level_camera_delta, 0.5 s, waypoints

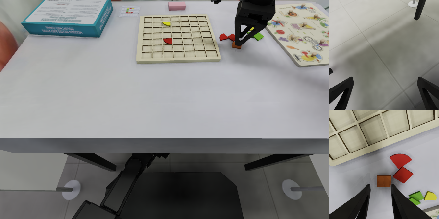R 200 245 360, 0 100 0, 33 0 94, 33. L -19 651 227, 37 63 68, 83 12 -55, 99. Base. Camera 274, -1 87 49, 100 1 0

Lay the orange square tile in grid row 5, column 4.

R506504502501500500499 L500500500 B500500500
